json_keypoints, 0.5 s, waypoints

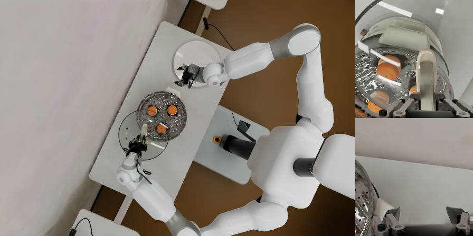R 636 -173 276, 56 12 -82, 21 -98 1, 72. L 647 204 312, 15 -47 -87, 95 31 0, 20. Camera 511 78 1466, 1 -4 -100, -89 -45 1
{"right": {"points": [569.0, -186.8, 374.9, 626.6, -127.8, 276.2, 646.0, -218.1, 276.7]}, "left": {"points": [628.9, 259.4, 416.7, 665.8, 209.6, 312.0, 627.8, 197.4, 312.1]}}

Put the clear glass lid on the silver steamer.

{"right": {"points": [569.1, -188.0, 374.3, 626.8, -128.7, 275.7, 646.1, -219.8, 276.2]}, "left": {"points": [616.1, 164.6, 422.1, 633.2, 106.2, 318.2, 613.4, 103.9, 318.1]}}
